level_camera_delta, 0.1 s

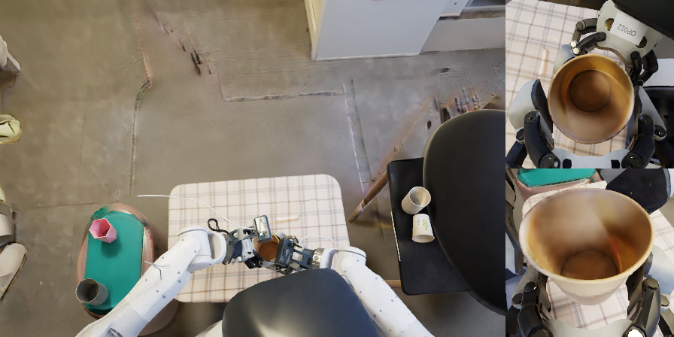R 38 1215 277, -89 37 28, 28 -7 96, 89. L 37 1176 277, 79 60 15, 23 -6 -97, 94. Camera 1375, -1 91 41, 100 1 0

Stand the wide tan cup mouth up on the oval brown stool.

R500500500500499500520 L500500500500500500498
